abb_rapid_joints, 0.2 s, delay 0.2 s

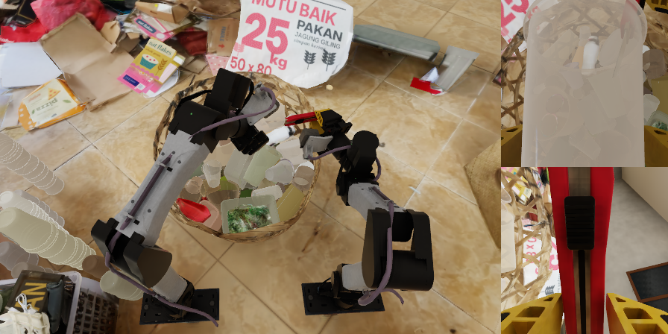R joints -6 80 36 47 -32 -74, 417 -178 455, 90 43 4, 7 -25 97, 29. L joints -32 90 105 -62 -2 29, 349 8 519, 59 -33 -73, -75 -57 -35, 76. Camera -144 14 1089, 54 -1 -84, -5 -100 -3
T_ROB_R: MoveAbsJ [-6.4,80.3,36.4,46.6,-32.1,-74.1], vmax, fine, tool0;
T_ROB_R: g_MoveTo 29.4;
T_ROB_L: MoveAbsJ [-32.4,90.5,105.1,-61.8,-1.7,28.6], vmax, fine, tool0;
T_ROB_L: g_MoveTo 76.1;

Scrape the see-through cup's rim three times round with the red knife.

T_ROB_R: MoveAbsJ [-10.6,84.9,51.1,37.5,-34.9,-83.8], vmax, fine, tool0;
T_ROB_R: g_MoveTo 26.2;
T_ROB_L: MoveAbsJ [-31.2,89.1,103.7,-63.0,-2.2,29.5], vmax, fine, tool0;
T_ROB_L: g_MoveTo 73.7;
